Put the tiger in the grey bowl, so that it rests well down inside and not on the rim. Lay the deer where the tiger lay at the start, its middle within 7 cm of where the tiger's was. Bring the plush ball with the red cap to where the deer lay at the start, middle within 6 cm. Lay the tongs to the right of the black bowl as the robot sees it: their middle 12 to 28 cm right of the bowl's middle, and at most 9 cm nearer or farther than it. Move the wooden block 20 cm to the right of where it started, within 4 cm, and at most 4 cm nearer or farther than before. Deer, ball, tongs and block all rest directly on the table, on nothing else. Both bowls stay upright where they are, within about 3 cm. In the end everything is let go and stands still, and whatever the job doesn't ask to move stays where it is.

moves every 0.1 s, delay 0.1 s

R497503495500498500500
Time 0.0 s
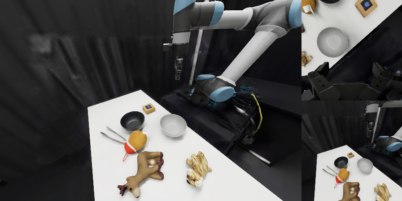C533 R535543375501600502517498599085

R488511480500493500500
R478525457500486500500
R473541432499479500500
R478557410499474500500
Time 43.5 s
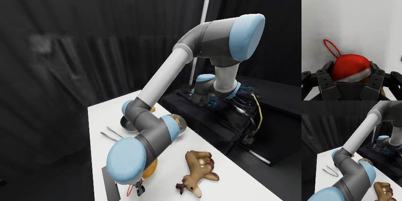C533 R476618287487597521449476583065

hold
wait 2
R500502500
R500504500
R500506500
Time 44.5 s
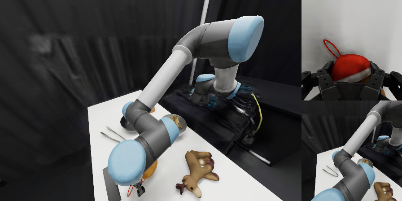C533 R476621287487597521449476583065

R500504500
R500504500
R501504500
R501504500
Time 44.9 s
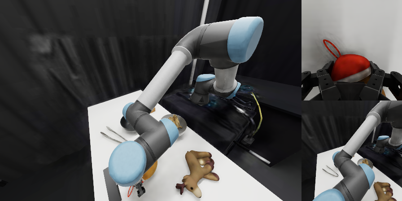C533 R476622287487597521449476583065

R501503500
R500504500
R500504500
R501504500
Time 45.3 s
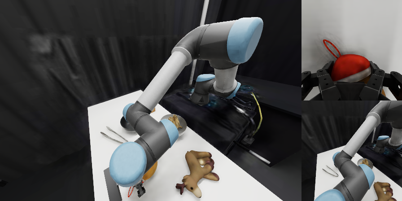C533 R476623287487597521449476583065

R501503500
R501503500
R500503500
R500502500
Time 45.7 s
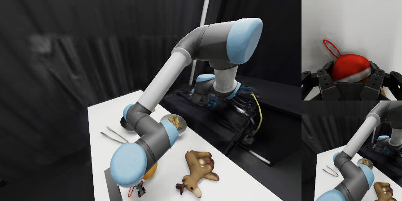C533 R476624287487597521449476583065

hold
hold
hold
R500501500500500500520
R500500500500500500521
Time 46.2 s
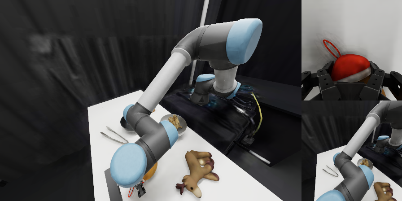C533 R476624287487597521449476583065

R500500500500500500521
R501500500500500500514
hold
hold
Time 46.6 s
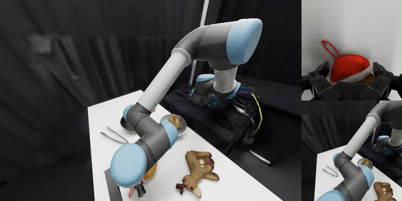C533 R476624287487597521449476583085

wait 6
R500493498
R501488497
R502483496
R502482496
R501481495
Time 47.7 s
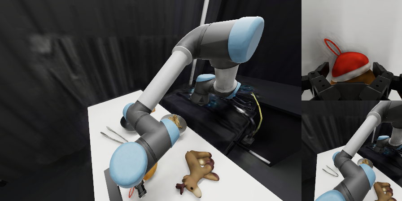C533 R477620286488597521449476582085

R500485496
R500485496
R500484496
R500480495
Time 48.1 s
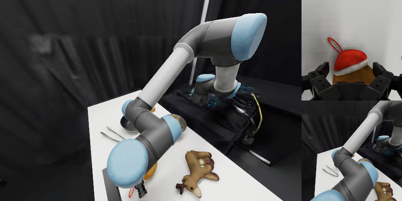C533 R478617285488597521449476582085

R500480495
R500480495
R500485496
R499490497
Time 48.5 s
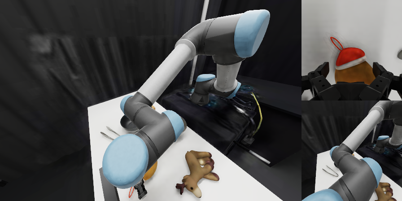C533 R478610284488597521449476582085

R499495498
R499496499
R499496499
R499496499
